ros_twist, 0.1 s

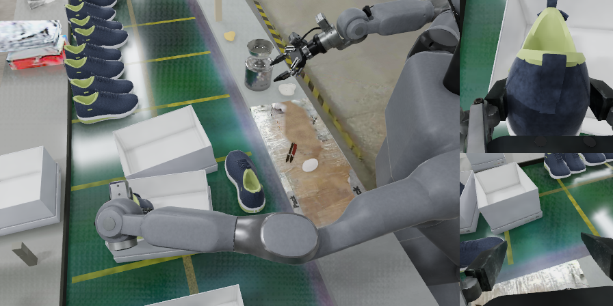R 422 -340 260, 77 20 -60, 26 -97 0, 88. L 748 237 126, 28 -47 -83, -89 -45 -5, 69. Camera 367 700 1039, 13 -63 -76, -98 -20 0

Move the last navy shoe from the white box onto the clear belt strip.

right_twist: {linear: {x: 0.000, y: 0.000, z: 0.000}, angular: {x: 0.00, y: 0.00, z: 0.00}}
right_gripper: {position: 0.088}
left_twist: {linear: {x: -0.091, y: -0.029, z: 0.025}, angular: {x: -0.07, y: 0.01, z: -0.07}}
left_gripper: {position: 0.027}
